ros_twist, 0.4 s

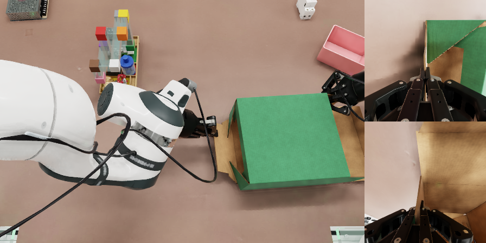R 409 -401 73, 4 66 -75, -100 -4 -8, 4. L 313 -103 68, 7 -69 -72, 1 -72 69, 4. Camera 20 -6 834, 40 -1 -92, -1 -100 1

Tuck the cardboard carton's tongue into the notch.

right_twist: {linear: {x: 0.000, y: -0.001, z: -0.001}, angular: {x: 0.01, y: 0.00, z: 0.00}}
right_gripper: {position: 0.000}
left_twist: {linear: {x: 0.003, y: 0.000, z: 0.001}, angular: {x: -0.01, y: -0.01, z: -0.01}}
left_gripper: {position: 0.020}
